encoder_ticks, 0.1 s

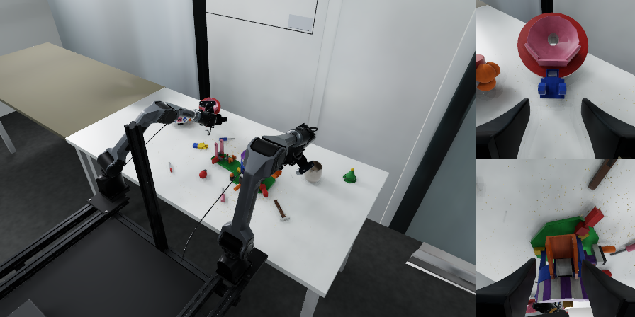R joints 0 114 -86 28 66 91, 409 -209 132, 9 42 -90, -97 23 1, 53. L joints -13 143 -105 77 42 -108, 603 311 50, 65 54 -54, 65 -76 2, 62. Camera -458 -636 948, 63 45 -63, 59 -81 1
2045,3340,1067,2369,2801,3079,53,1900,3676,848,2922,2531,817,62

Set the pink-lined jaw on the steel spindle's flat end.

2045,3340,1067,2369,2801,3079,53,1903,3683,840,2927,2536,826,62
